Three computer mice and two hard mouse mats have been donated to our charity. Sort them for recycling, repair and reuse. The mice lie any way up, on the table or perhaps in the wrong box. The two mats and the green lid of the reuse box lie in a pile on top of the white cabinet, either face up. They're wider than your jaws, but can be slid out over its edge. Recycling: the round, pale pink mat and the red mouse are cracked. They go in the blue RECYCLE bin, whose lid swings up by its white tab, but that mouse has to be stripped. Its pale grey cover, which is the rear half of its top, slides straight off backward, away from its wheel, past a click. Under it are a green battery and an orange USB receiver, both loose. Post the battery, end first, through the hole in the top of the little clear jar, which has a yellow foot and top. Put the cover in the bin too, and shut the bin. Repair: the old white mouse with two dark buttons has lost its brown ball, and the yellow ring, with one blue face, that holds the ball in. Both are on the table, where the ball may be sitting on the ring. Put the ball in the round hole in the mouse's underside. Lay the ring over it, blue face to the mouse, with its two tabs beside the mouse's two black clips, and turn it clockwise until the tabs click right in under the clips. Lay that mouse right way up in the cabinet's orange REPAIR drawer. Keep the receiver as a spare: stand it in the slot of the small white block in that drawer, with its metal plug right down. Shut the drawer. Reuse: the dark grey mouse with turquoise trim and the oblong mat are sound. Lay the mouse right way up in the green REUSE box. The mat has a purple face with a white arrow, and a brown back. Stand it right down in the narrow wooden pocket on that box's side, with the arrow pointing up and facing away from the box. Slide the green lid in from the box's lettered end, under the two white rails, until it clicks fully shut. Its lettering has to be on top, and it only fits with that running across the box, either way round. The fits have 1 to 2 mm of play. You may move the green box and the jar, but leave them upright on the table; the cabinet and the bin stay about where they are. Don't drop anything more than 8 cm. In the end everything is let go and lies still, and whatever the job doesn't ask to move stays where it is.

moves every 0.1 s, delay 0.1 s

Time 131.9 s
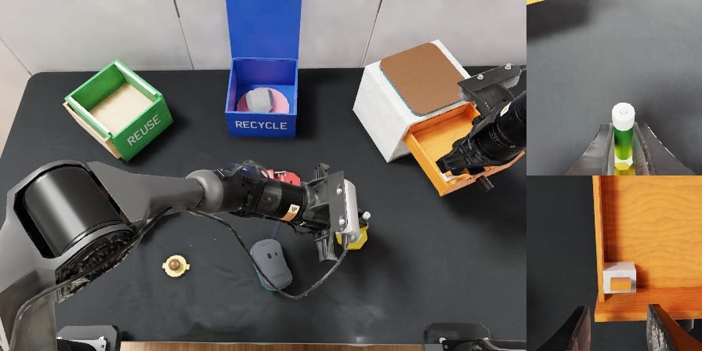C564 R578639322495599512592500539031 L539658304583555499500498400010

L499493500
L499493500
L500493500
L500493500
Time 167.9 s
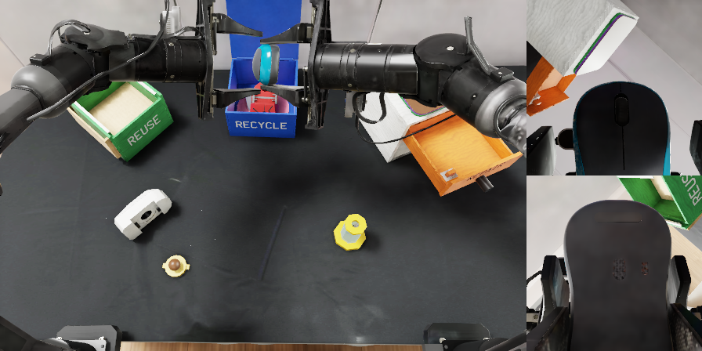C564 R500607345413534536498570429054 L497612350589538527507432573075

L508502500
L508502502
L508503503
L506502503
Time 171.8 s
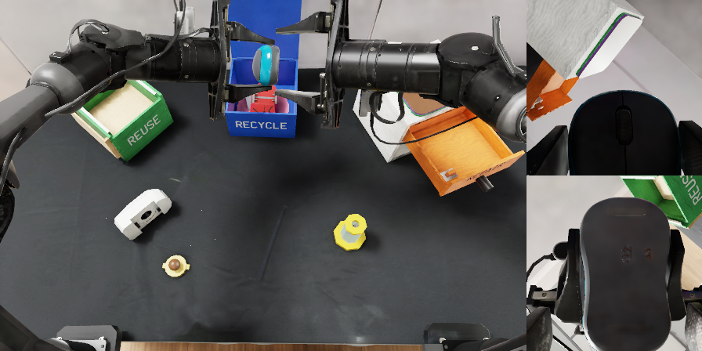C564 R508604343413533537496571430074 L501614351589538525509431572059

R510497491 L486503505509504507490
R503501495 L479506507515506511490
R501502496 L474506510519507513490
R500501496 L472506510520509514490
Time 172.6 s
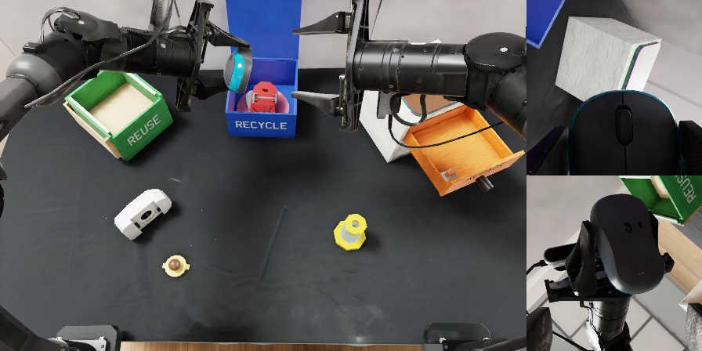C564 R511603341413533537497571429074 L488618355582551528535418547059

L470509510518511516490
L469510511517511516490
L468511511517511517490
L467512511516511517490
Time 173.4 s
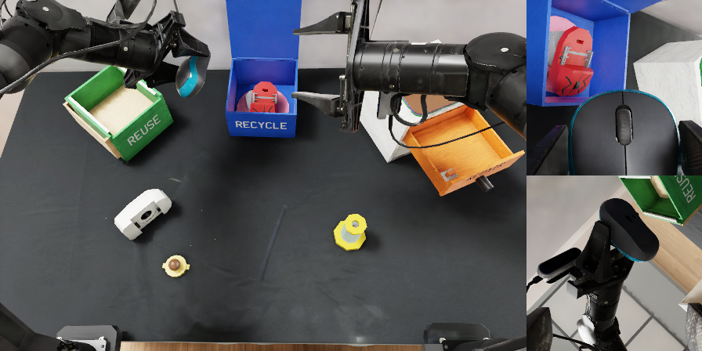C564 R511603341413533537497571429074 L469623362568566532569427504059

L465514511514513518490
L464514511513513518490
L464515512512513518490
L463516512512513518490
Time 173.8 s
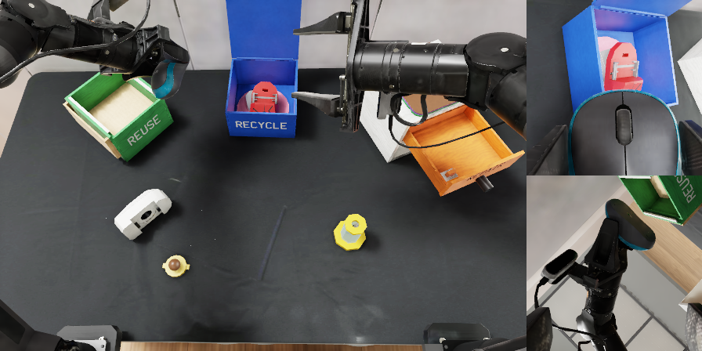C564 R511603341413533537497571429074 L458627365559573534580442484059

L463516511512514519490
L462517511511514519490
L461517512510514519490
L461519512510515519490
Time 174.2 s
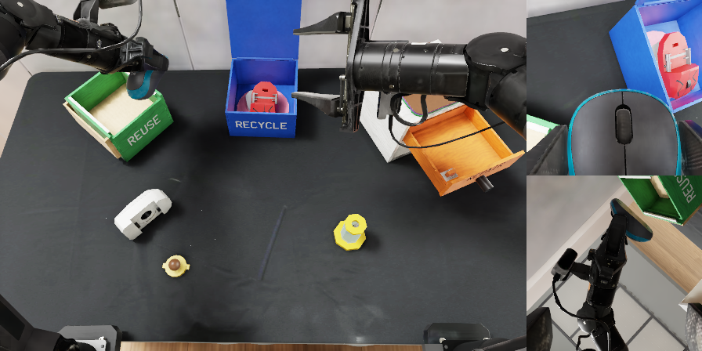C564 R511603341413533537497571429074 L446632369548580536586465463059

L461520511509515518490
L461523511509515518490
L464523510508514517490
L471518509506511513490
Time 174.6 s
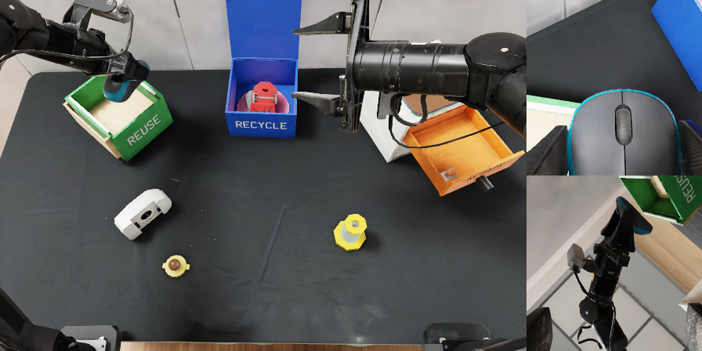C564 R511603341413533537497571429074 L435638371540585536582484445059

L476517509505508510490
L480516508504505508490
L483516508504504507490
L485516507503503506490
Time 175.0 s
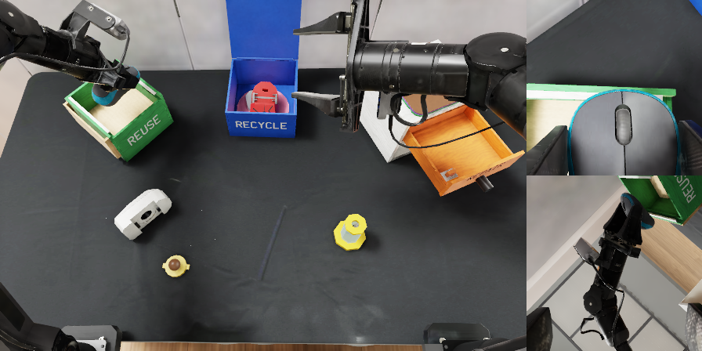C564 R511603341413533537497571429074 L431642372536586536579493439059

L486515505502503505490
L487514503501502504490
L488513502501502504490
L488513502501502504490
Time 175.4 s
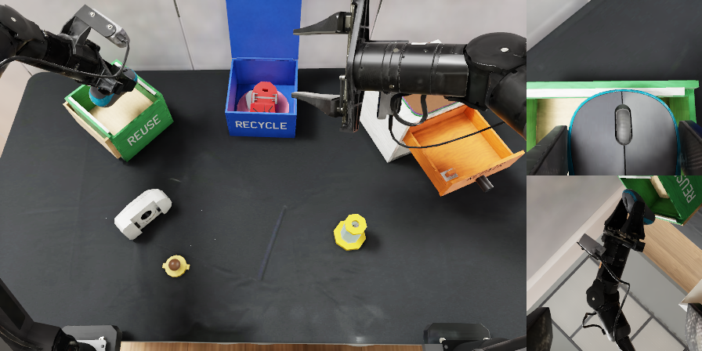C564 R511603341413533537497571429074 L428646373534586537576498435059

L488513503501502504490
L489512502500501503490
L491509502
L492507501
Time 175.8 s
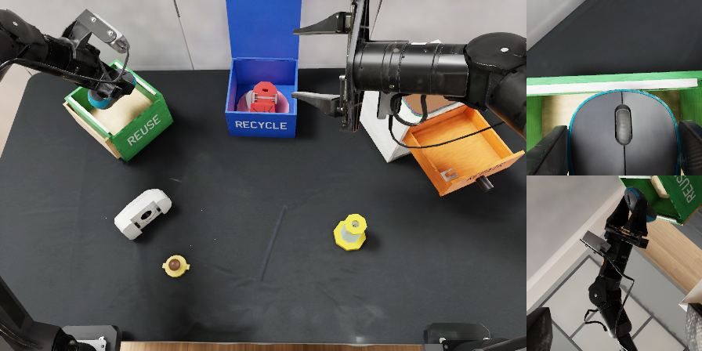C564 R511603341413533537497571429074 L427648374533587537575500433059

L493505501
L493505502
L493505502
L494504501
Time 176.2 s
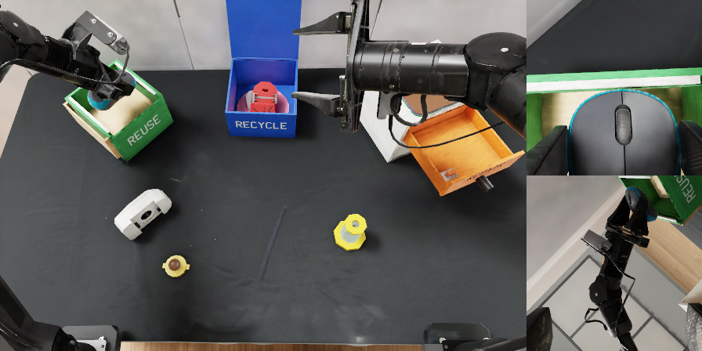C564 R511603341413533537497571429074 L426649374533587537575500434059

L496502501
L498500501
hold
hold
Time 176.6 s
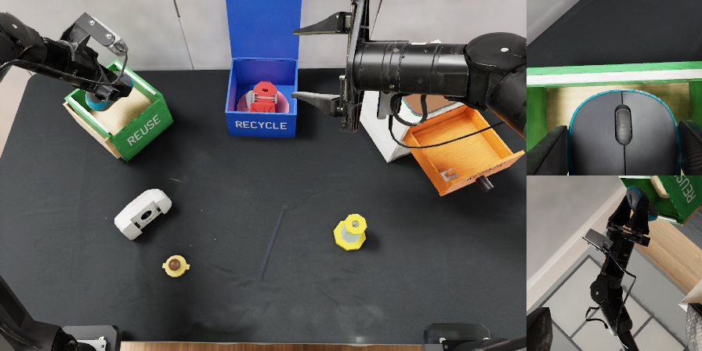C564 R511603341413533537497571429074 L425649374532587537575500434059

hold
L500511501
L500523502
L500531502
L501531501
L502524500
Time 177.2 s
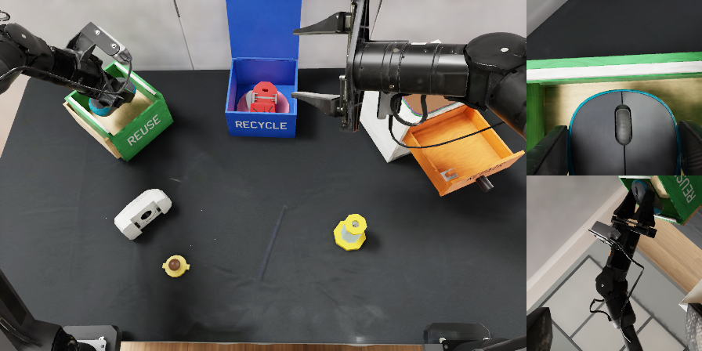C564 R511603341413533537497571429074 L424656375531588537575502433059

L502519500
L502515500
L502513500
L502512499
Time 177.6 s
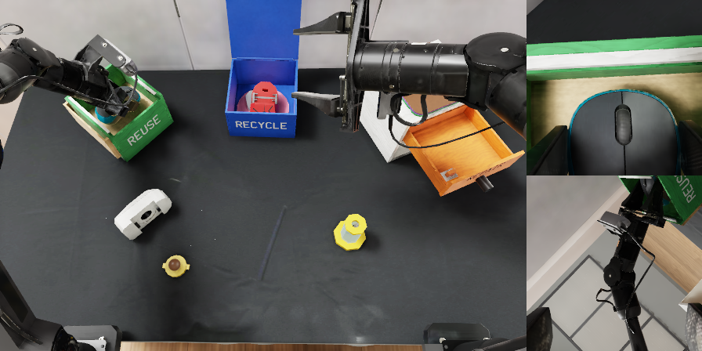C564 R511603341413533537497571429074 L424663375531588537574502433059

L502509499
L502509499
L502509499
L502510498
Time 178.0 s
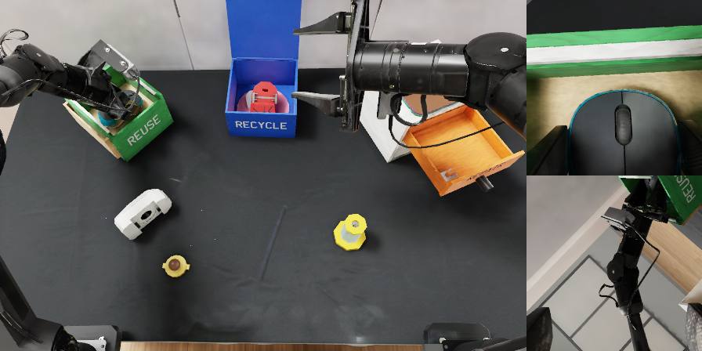C564 R511603341413533537497571429074 L424666375531587537574502433059

L502508498
L502505498
L502505498
L502505498
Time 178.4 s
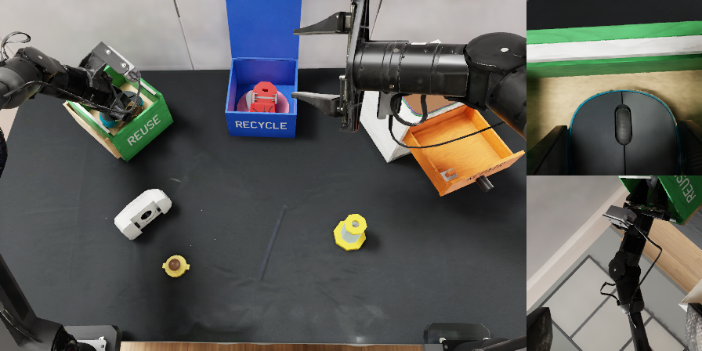C564 R511603341413533537497571429074 L424667375531587538574502433059

L502505497
L502505497
L502504497
L502504497
L502504497
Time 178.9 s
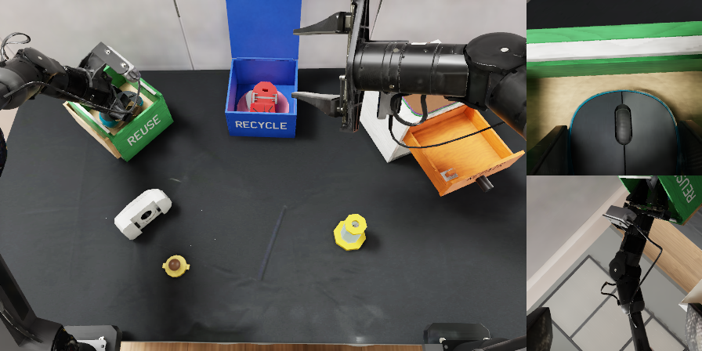C564 R511603341413533537497571429074 L424667375531587538575502434059

L502503497
L502503497
L501503497
L501503498
L501502498
L501502498
L500502498
L500502499
L500502499
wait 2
L500501499500500501514
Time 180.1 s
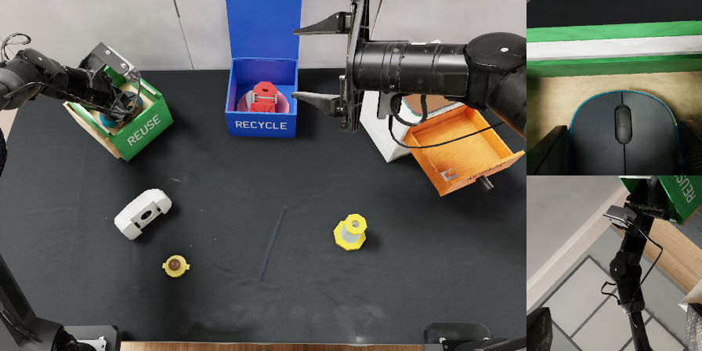C564 R511603341413533537497571429074 L424667375531587538575502434059

L500501499500500501510
L500498501
L500494504
L500495503
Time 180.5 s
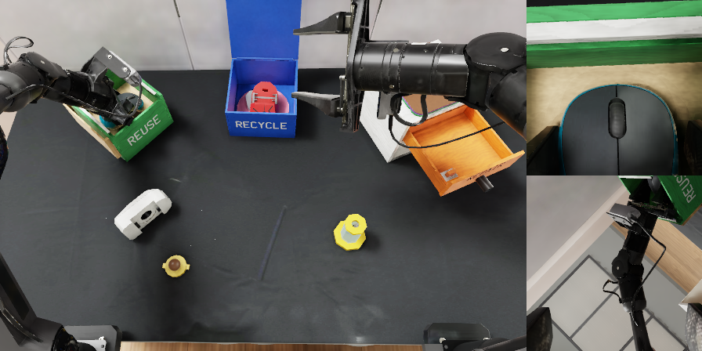C564 R511603341413533537497571429074 L424669374531588536575501434068

L500495503
L500495503
L500495503
L501480502
L501465502
L500452502
L501445500
L505451483497502503500
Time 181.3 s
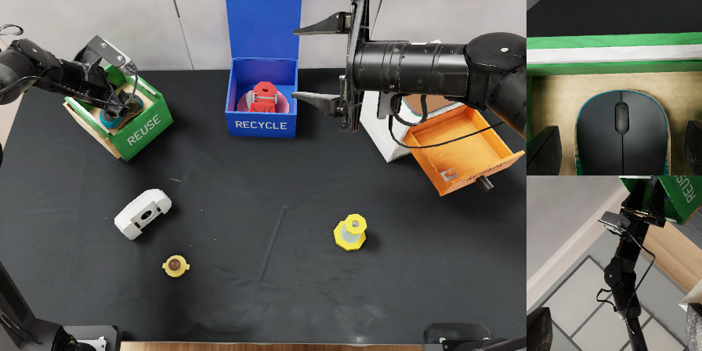C564 R511603341413533537497571429074 L424658375530588537576501435068

L509458466492503506500
L512471456490503509500
L512483453489503509500
L510492455490502509500
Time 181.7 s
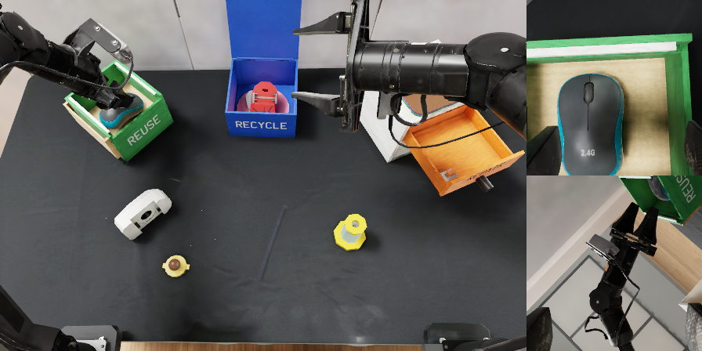C564 R511603341413533537497571429074 L427647365525592530574501433068

L509496455490502508500
L509497455491501508500
L509498456492501508500
L509500456492502508500
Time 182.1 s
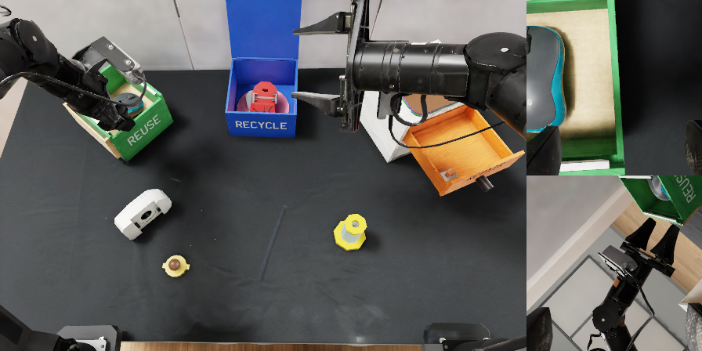C564 R511603341413533537497571429074 L430646351516597519573501432068

L509502456492502508500
L508503457493502508500
L508506457493502507500
L508508458494502507500
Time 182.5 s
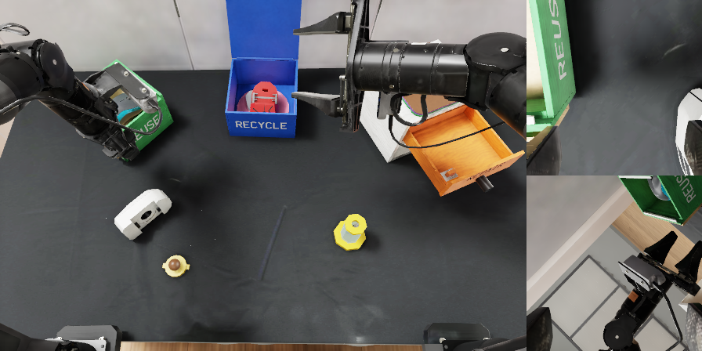C564 R511603341413533537497571429074 L434647337508599510572501431068

L507508461494502506500
L505505473497502504500
L503507480498502503500
L503509484499502502500
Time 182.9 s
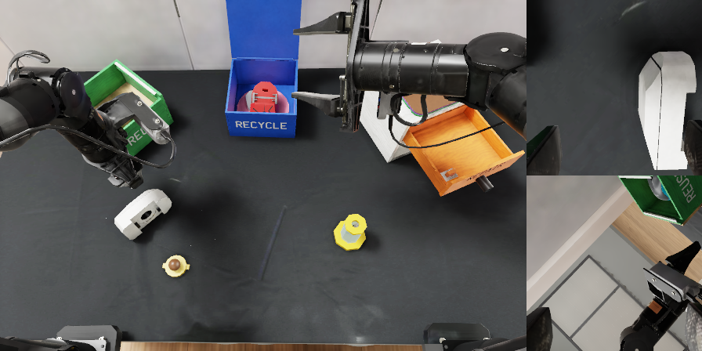C564 R511603341413533537497571429074 L437651324502600502571500429068

L503509485499502502500
L503508489
L502506492501501501500
L502505494
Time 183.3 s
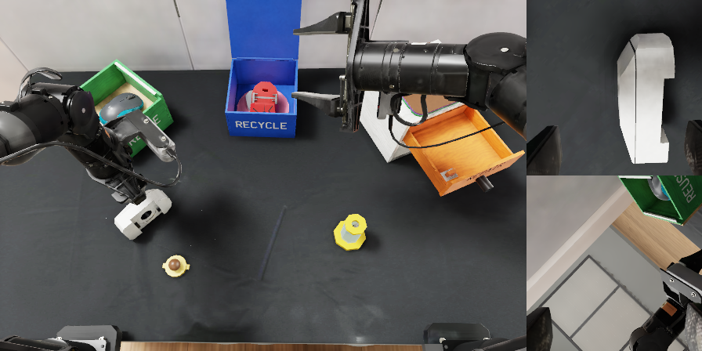C564 R511603341413533537497571429074 L438654319500600499570500429068

L502504495501501501500
L502503496
L501503496501502501500
L501503496
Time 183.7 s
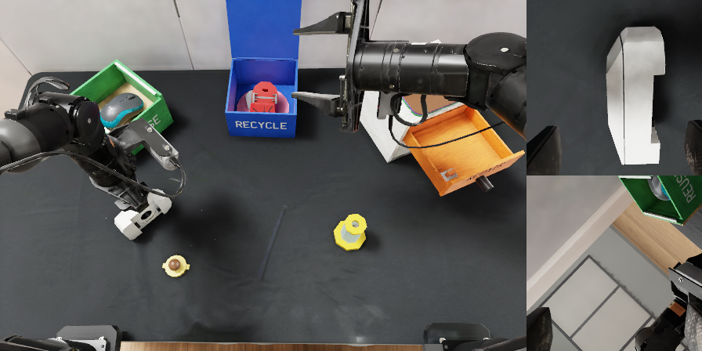C564 R511603341413533537497571429074 L438656316498600498570500428068

L501501498
hold
L501499502
L500499502
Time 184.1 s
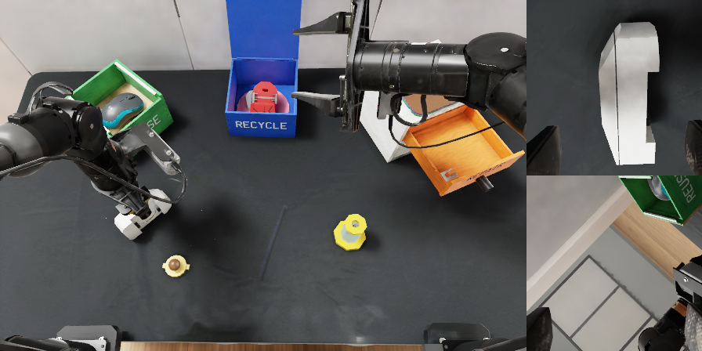C564 R511603341413533537497571429074 L438657315498600498569500428068

L500498502
hold
hold
hold
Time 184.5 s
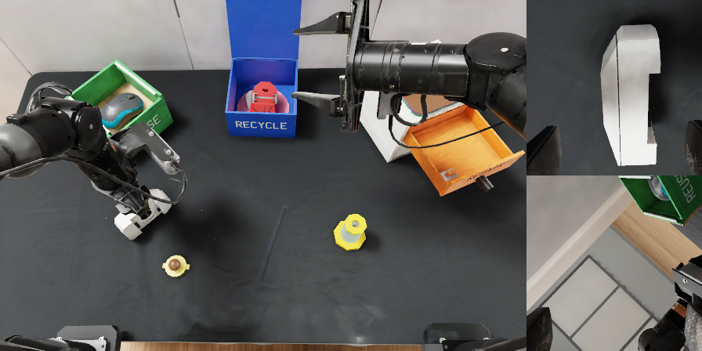C564 R511603341413533537497571429074 L438656316498600499569501428068

hold
hold
L500512499
L500521498499500500500
L500525498
